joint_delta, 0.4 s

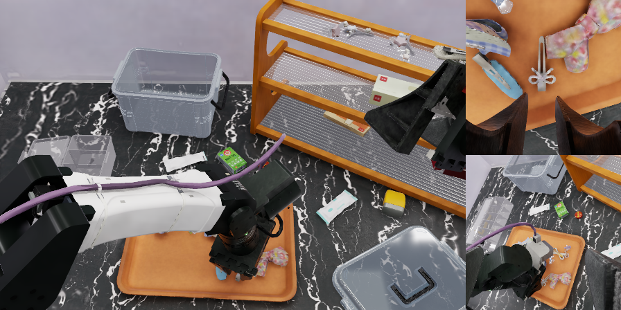R joints 5 47 63 -30 -21 27, 261 -205 362, 88 43 -21, 28 -82 -49, 92. L joints -55 113 79 -42 -7 -28, 226 -13 34, 24 -13 -96, -43 -90 1, 23. Camera -115 -3 734, 65 0 -76, 1 -100 0

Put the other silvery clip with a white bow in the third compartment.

L499512481521496505499
